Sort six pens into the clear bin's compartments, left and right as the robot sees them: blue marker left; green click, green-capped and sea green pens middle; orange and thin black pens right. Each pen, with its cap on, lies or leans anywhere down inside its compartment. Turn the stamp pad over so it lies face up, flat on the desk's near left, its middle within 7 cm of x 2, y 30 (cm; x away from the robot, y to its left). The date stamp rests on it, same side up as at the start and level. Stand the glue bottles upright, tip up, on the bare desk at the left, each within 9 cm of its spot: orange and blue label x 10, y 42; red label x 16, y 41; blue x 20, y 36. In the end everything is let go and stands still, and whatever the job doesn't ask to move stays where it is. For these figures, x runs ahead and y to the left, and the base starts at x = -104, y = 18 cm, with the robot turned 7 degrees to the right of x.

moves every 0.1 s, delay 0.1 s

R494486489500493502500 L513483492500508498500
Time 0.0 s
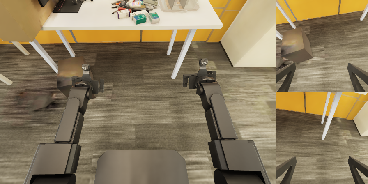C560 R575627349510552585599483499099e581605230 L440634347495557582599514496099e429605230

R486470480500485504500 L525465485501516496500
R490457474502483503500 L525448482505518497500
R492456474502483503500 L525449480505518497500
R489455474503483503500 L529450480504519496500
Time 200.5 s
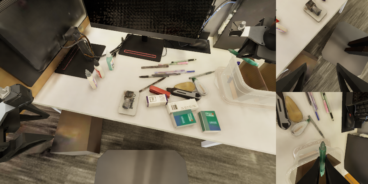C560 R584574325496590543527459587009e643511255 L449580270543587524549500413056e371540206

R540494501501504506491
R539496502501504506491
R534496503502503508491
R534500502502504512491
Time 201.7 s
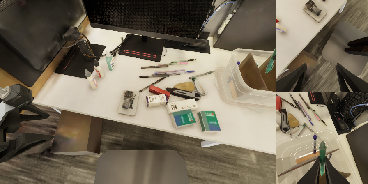C560 R610576325447567552548474583009e649513233 L449580270543587524550500413056e371540206

R515542496497502505491
R509534496496501502491
R504524497496500499491
R502516500
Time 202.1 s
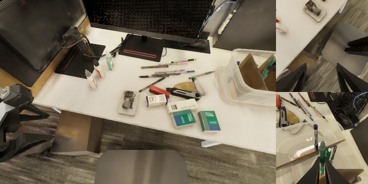C560 R614585324443563552551478583009e649514236 L449580270543587524550500413056e371540206

R502519498
R502521497
R502516497497500499514
R502512497497500499509
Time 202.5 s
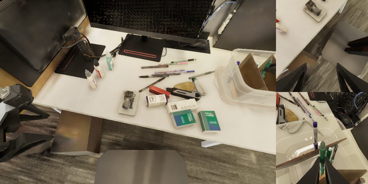C560 R614588324443563552552478583010e649515237 L449580270543587524550500413056e371540206

R501510498498500499507
R501509498
R501510497
R500510497
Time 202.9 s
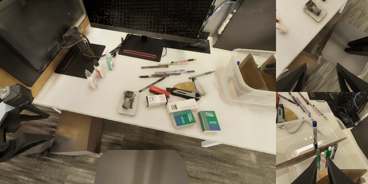C560 R614589324443564552552478583018e648515237 L449580270543587524550500413056e371540206

R503496496
R506481495
R506475499
R505473504504501501500
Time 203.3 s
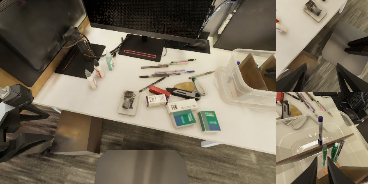C560 R615589321444567548550481584018e649515237 L449580270543587524550500413056e371540206

R501485503
R501490504
R501493503
R501492503
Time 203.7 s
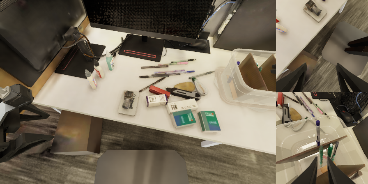C560 R616586321443567549550481584018e649514234 L449580270543587524550500413056e371540206

R501493503
R501492503
R501495502
R501497501
hold
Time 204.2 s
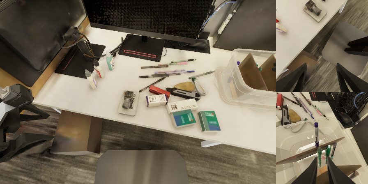C560 R616584322443566550551480584018e649514234 L449580270543587524550500413056e371540206

hold
hold
R499488489495499498540
R498477479489497496540
R499468478490496495528
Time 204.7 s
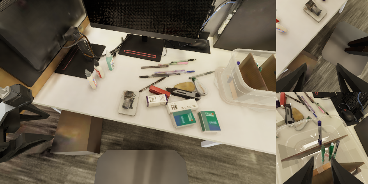C560 R616580317445572542549487586051e649513231 L449580270543587524550500413056e371540206

R497470479490495495508
R496471478490495495500
R497473478490495495500
R498485488495497497500
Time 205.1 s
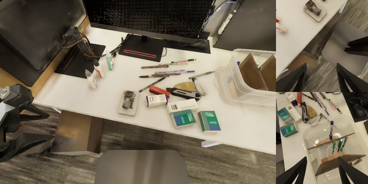C560 R615567307448582525543500590058e649513226 L449580270543587524550500413056e371540206

R499497498
R499503499
R499503498
R499503498
R499503498
R499502499
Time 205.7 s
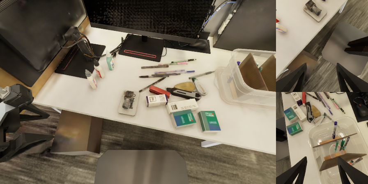C560 R615566307448582525542499591058e649513225 L449580270543587524550500413056e371540206

hold
hold
hold
hold
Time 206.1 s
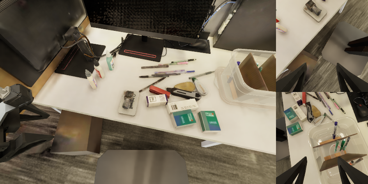C560 R615566307448582525542499591058e649513225 L449580270543587524550500413056e371540206

hold
hold
hold
hold
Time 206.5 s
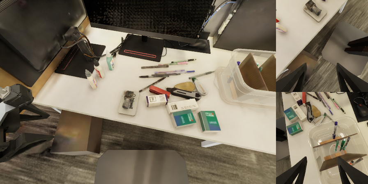C560 R615566307448582525542499591058e649513225 L449580270543587524550500413056e371540206

hold
hold
hold
hold
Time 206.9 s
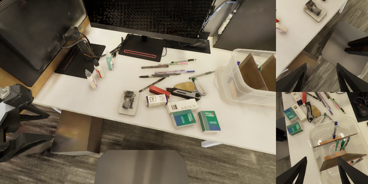C560 R615566307448582525542499591058e649513225 L449580270543587524550500413056e371540206

done
